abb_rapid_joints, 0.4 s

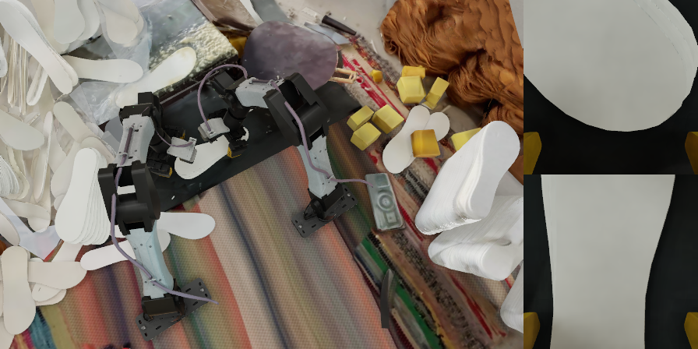R joints 9 118 73 -41 -29 -82, 361 -109 18, -1 50 -87, 100 3 1, 94. L joints -25 134 108 -67 10 113, 390 43 32, -10 -13 -99, -68 73 -3, 93. Camera -113 43 1023, 29 -19 -94, -54 -84 0
T_ROB_R: MoveAbsJ [9.0,117.6,73.4,-41.2,-29.1,-81.6], vmax, fine, tool0;
T_ROB_R: g_MoveTo 94.0;
T_ROB_L: MoveAbsJ [-24.6,133.6,108.0,-66.8,9.6,113.0], vmax, fine, tool0;
T_ROB_L: g_MoveTo 93.3;

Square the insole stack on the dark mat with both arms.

T_ROB_R: MoveAbsJ [8.9,118.0,71.7,-40.3,-29.3,-80.5], vmax, fine, tool0;
T_ROB_L: MoveAbsJ [-23.8,136.1,107.5,-66.7,9.5,113.5], vmax, fine, tool0;
T_ROB_L: g_MoveTo 94.0;
